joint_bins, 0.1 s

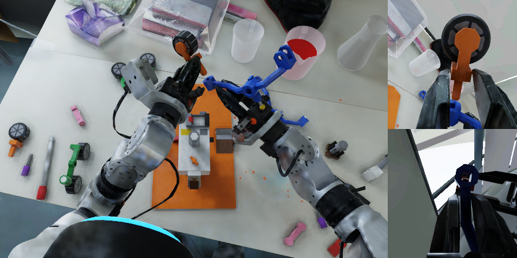R joints -56 -68 68 -5 -92 29 -20, 353 -54 227, 55 83 14, -84 53 12, 10. L joints -45 5 -20 -27 -74 10 67, 376 6 253, 97 -22 -13, -2 -58 81, 18. Camera 83 -44 682, 37 6 -93, 16 -99 0

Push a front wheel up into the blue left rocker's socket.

128 128 128 128 128 128 128 0 129 128 127 128 128 128 127 12
